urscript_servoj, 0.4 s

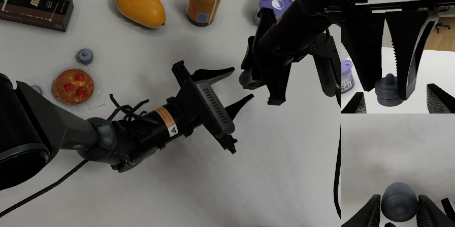R joints 10 101 -66 11 55 96, 322 -209 128, 1 17 -99, -100 0 -1, 29. L joints -59 136 -66 1 -62 5, 302 -183 124, 53 -85 -7, -85 -52 -6, 50. Camera 3 -6 708, 39 -10 -92, -1 -99 10
servoj([0.1701, 1.7677, -1.1460, 0.1873, 0.9658, 1.6711]) # right
rq_move(181) # right
servoj([-1.0296, 2.3764, -1.1454, 0.0139, -1.0889, 0.0823]) # left
rq_move(127) # left

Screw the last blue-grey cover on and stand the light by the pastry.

servoj([0.1862, 1.7522, -1.1506, 0.1628, 1.0092, 1.5656]) # right
rq_move(212) # right
servoj([-0.9913, 1.8106, -0.7219, -0.0916, -0.4464, -0.0076]) # left
rq_move(126) # left
